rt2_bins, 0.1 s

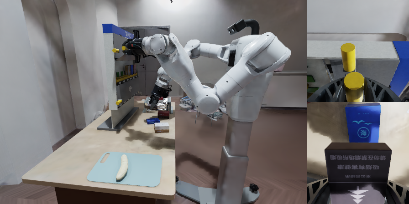R 526 -131 124, 41 9 -91, -32 94 -6, 55. L 610 91 497, 87 -50 0, 0 0 100, 20. Camera 317 903 447, 17 -95 -27, -98 -17 0

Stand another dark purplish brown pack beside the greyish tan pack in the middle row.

0 133 127 145 130 114 124 118 128 128 128 128 128 128 208
